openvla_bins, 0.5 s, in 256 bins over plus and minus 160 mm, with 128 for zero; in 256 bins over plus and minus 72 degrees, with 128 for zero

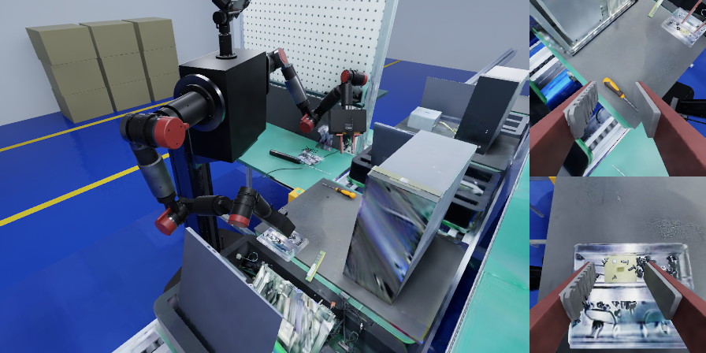R 63 185 1001, 37 48 80, 72 39 -57, 48. L 327 -103 1136, 1 100 1, -100 1 -1, 36. Base. Camera 857, 0 -83 -56

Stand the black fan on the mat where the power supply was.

101 109 90 120 147 159 173 128 128 128 128 128 128 132 128 128 128
